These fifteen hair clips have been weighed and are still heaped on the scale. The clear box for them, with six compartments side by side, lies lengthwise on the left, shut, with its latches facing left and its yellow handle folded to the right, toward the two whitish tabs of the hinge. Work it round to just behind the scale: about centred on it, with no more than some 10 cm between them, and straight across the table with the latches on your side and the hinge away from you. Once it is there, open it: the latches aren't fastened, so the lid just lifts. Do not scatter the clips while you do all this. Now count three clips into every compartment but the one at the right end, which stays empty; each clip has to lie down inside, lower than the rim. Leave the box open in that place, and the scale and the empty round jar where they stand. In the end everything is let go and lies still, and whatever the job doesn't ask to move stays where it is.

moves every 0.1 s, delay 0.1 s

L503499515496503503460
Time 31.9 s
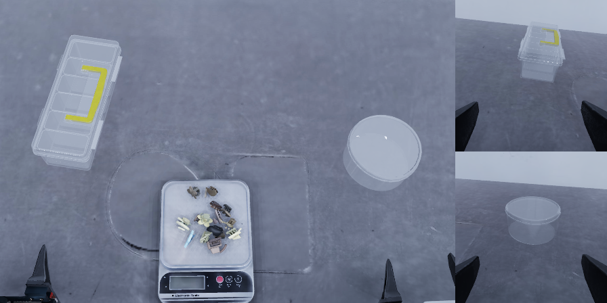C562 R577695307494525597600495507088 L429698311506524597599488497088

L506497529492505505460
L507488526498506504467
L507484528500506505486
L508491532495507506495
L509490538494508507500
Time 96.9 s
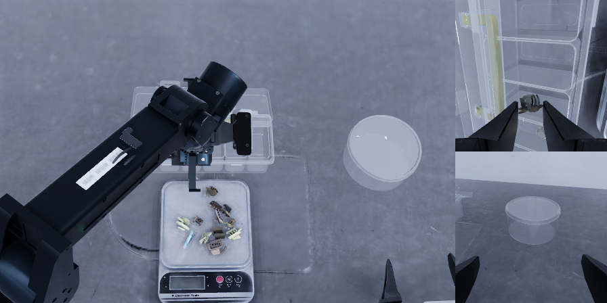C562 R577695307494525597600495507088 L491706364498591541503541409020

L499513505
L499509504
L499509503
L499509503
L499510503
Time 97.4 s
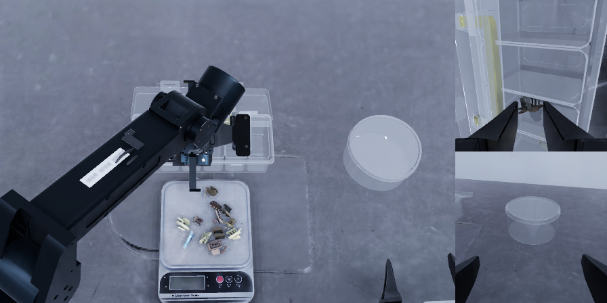C562 R577695307494525597600495507088 L491710366499590543503543410020

L499509502
L500508502
L500509502
L499507502
L499504501
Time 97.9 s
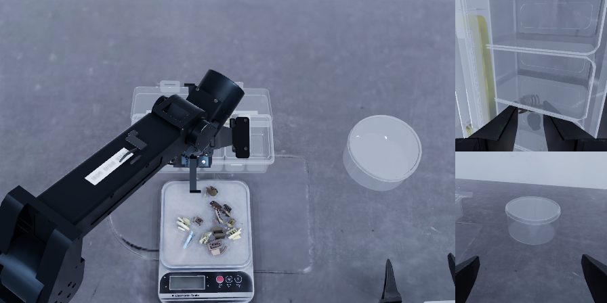C562 R577695307494525597600495507088 L491713367499590543503543410020

L499502500
hold
L499502500
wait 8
L500500500499500500514
L500500500499500500506
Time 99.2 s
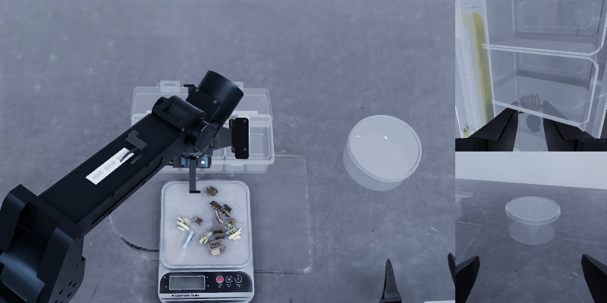C562 R577695307494525597600495507088 L491714367499590543503543410025

L499499499
L499499499
L500486495
L501473491
L502462486
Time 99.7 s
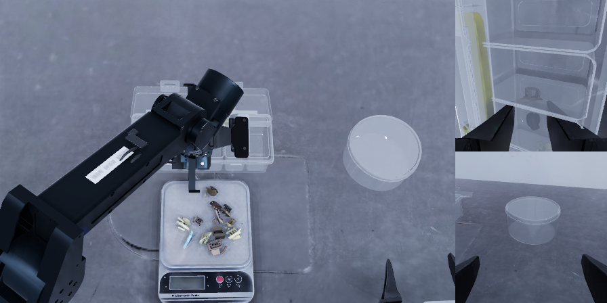C562 R577695307494525597600495507088 L490712366498591541503541409026

L504455482499500499500
L503470474494497499500
L502488467489494498500
L502498462486493498500
L504497462486493497500
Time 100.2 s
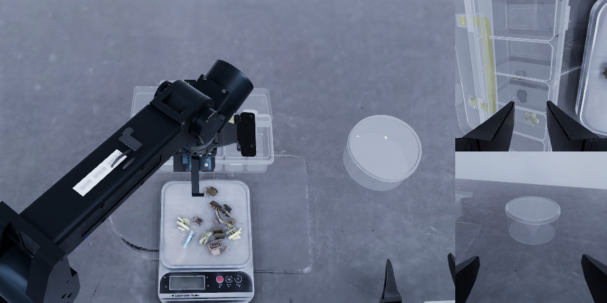C562 R577695307494525597600495507088 L491701356497594534506534406026

L504495463486494497500
L504494463487494497500
L504494465488494497500
L504495470489494498500
L502496475491495498500
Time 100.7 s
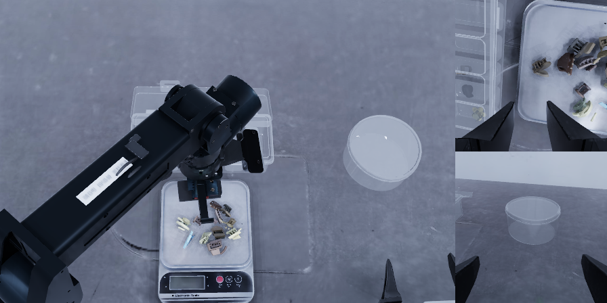C562 R577695307494525597600495507088 L493701341498599514516514402026

L501496484494497499500
L501496486495498499500
L501496486496498499500
L502496486496498498500
L502495487496498498500
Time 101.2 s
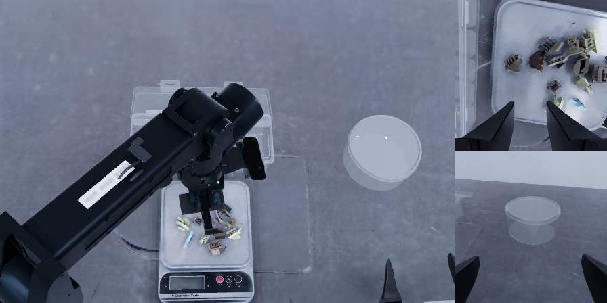C562 R577695307494525597600495507088 L494701334498600505520505402026

L501495488496498499500
L501495487496498499500
L502495487496498499500
L501495490497498499500
L500495493
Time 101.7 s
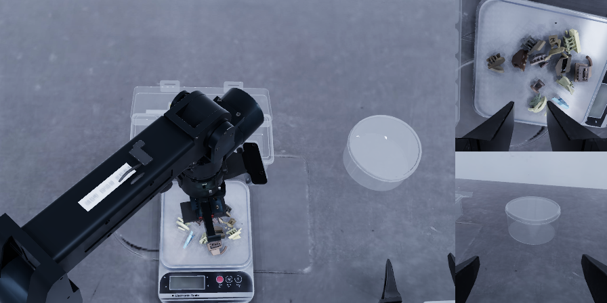C562 R577695307494525597600495507088 L494701331499600500523500403026

L500495495
L500495496
L500496496
L500496496
L501495496
L501495496
L501495496
L501495496
L501495497
L501495497
L501495497
L500495496
L501504496
L501513496500498499500
L502516497
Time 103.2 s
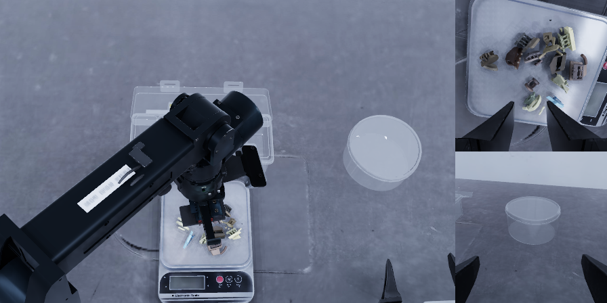C562 R577695307494525597600495507088 L493704329498600498524499403026

L503509500501498499500
L502505500
L501506499
L501506499
L501504500
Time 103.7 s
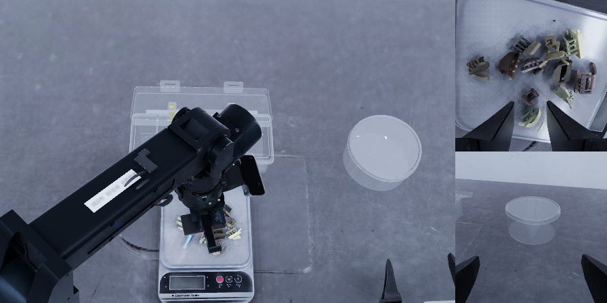C562 R577695307494525597600495507088 L493709329498600499525499403026

L501505499
L501505499
L501504500
hold
hold
